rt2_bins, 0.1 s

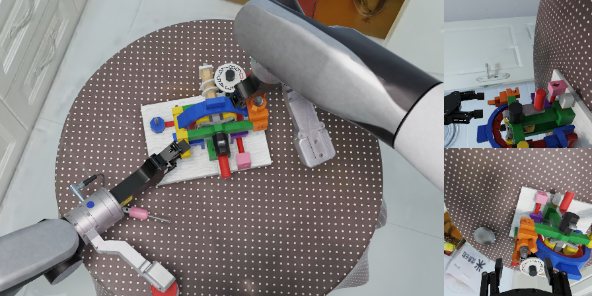R 512 -43 203, 13 5 -99, -49 87 -2, 60. L 435 81 122, 70 -70 -13, -3 16 -99, 16. Camera 123 -6 1075, 32 2 -95, 6 -100 0

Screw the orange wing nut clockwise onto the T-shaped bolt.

0 128 129 127 130 130 144 34 128 128 128 128 128 128 255
